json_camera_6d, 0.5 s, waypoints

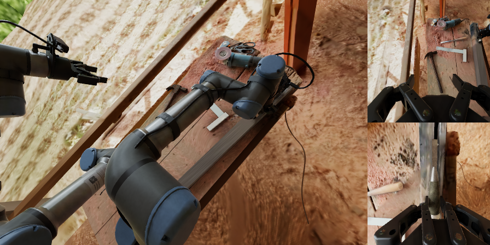R 357 -63 734, 33 32 89, 62 64 -46, 29. L -326 -189 629, 61 -7 79, 67 58 -46, 88. Camera 818, -33 -32 -89
{"right": {"position": [0.357, -0.063, 0.734], "rotation": [0.715, -0.699, -0.012, 0.615, 0.637, -0.464], "gripper": 0.029}, "left": {"position": [-0.326, -0.189, 0.629], "rotation": [0.427, -0.810, -0.401, 0.671, 0.582, -0.460], "gripper": 0.088}}

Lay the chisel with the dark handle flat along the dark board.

{"right": {"position": [0.357, -0.063, 0.734], "rotation": [0.716, -0.698, -0.011, 0.615, 0.637, -0.466], "gripper": 0.052}, "left": {"position": [-0.326, -0.189, 0.629], "rotation": [0.427, -0.810, -0.401, 0.671, 0.582, -0.460], "gripper": 0.088}}
